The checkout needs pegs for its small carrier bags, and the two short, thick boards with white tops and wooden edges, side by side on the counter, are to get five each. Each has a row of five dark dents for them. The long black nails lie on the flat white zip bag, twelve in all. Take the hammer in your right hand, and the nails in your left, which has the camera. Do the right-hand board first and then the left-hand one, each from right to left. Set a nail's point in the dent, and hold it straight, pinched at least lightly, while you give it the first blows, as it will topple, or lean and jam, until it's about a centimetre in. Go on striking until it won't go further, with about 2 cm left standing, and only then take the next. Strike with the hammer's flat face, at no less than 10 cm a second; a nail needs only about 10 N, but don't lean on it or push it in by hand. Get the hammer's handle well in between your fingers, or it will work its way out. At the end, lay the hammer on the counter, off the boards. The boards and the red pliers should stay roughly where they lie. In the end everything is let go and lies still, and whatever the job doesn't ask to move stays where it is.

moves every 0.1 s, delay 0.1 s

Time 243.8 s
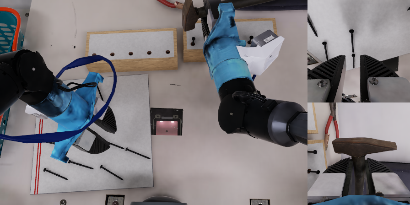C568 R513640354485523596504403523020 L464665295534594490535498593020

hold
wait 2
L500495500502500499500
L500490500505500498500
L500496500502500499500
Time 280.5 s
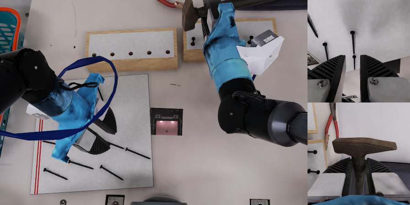C568 R513640354485523596504403523020 L464666295534593488536499593020

L501495500503500499500
L500489501506500498500
L500496500502500499500
L500504500498500500500
L500506499497500501500
L500504500
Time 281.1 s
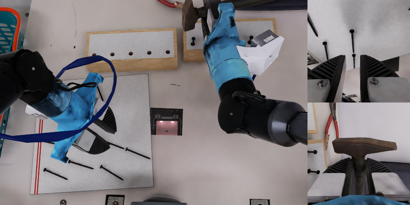C568 R513640354485523596504403523020 L464665295534593489536498593020

hold
hold
hold
hold
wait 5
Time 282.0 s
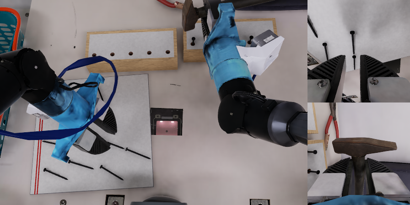C568 R513640354485523596504403523020 L464666295534593488536499593020

L500494500503500499500
L500489500506500498500
L500495500502500499500
L500505499498500501500
L500507498497499501500
L500505498
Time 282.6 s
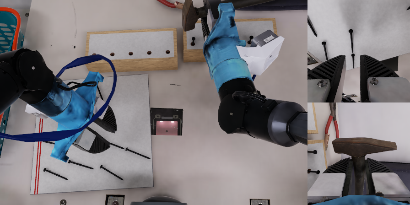C568 R513640354485523596504403523020 L464665296534593489536498593020

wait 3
L500496500502500499500
L500490500505500499500
L500496499502500499500
L500504498498500500500
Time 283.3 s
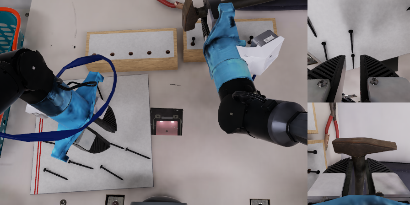C568 R513640354485523596504403523020 L464664296534593490536496593020

L499506498497500501500
L500505498
L500502499
hold
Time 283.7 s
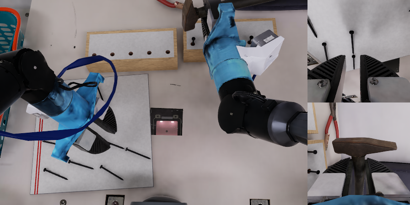C568 R513640354485523596504403523020 L464666296534593489536498593020

hold
L500495500502500499500
L500490500505500499500
L500496500502500499500
L500504499498500500500
L499506498497500501500
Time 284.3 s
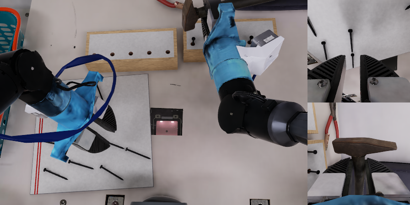C568 R513640354485523596504403523020 L464664296534593490536496593020

L500504498
hold
hold
hold
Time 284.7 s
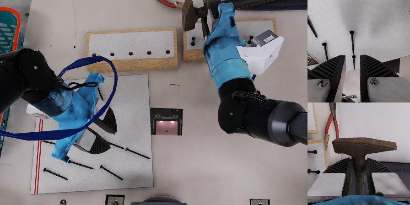C568 R513640354485523596504403523020 L464666295534593489536499593020

L500495500502500499500
L500490500505500498500
L500496500502500499500
L500504499498500500500
L500505499
L500503499
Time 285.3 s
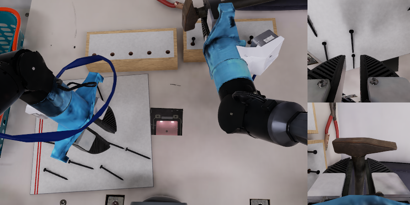C568 R513640354485523596504403523020 L464665295534593489536498593020

hold
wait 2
L501494501503500499500
L501489500505500499500
L501495500502500499500
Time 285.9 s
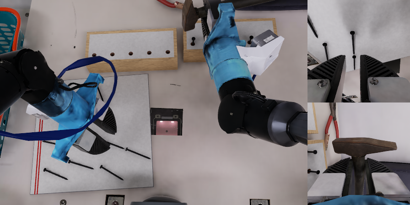C568 R513640354485523596504403523020 L464665295534593489535498594020

L500504499498500500500
L500506499
L500504499
hold
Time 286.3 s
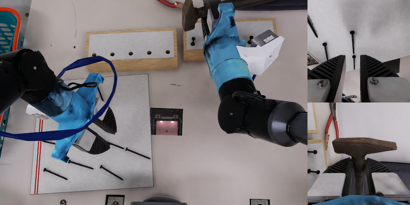C568 R513640354485523596504403523020 L464666295534593488535499594020

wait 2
L501494500503500499500
L501489500506500499500
L501495500502500499500
L500504499498500501500
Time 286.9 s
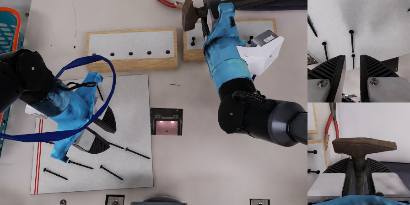C568 R513640354485523596504403523020 L464665296534593490535497594020

L500506499497501501500
L501504499
hold
hold
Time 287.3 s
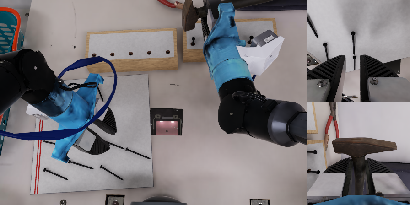C568 R513640354485523596504403523020 L464666295534593488535499594020

hold
hold
hold
hold
hold
